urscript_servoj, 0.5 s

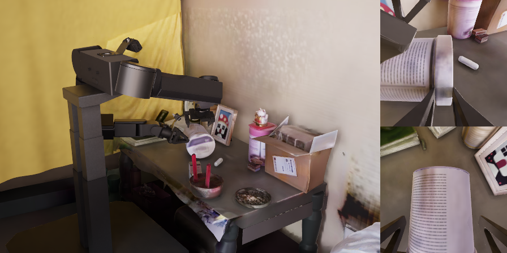R joints -73 -6 108 -46 -85 8 36, 540 166 148, 22 46 -86, 90 -44 0, 99. L joints 3 -22 -27 95 23 2 -22, 439 126 104, 82 -39 -41, -42 -91 2, 24. Camera -668 -1435 870, 55 76 -34, 81 -59 0
servoj([-1.2785, -0.1124, 1.8901, -0.8070, -1.4908, 0.1351, 0.6299]) # right
rq_move(2) # right
servoj([0.0512, -0.3876, -0.4785, 1.6623, 0.3939, 0.0414, -0.3808]) # left
rq_move(195) # left

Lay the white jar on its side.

servoj([-1.1838, -0.1512, 1.8615, -0.6987, -1.3985, 0.1744, 0.6046]) # right
rq_move(0) # right
rq_move(255) # left
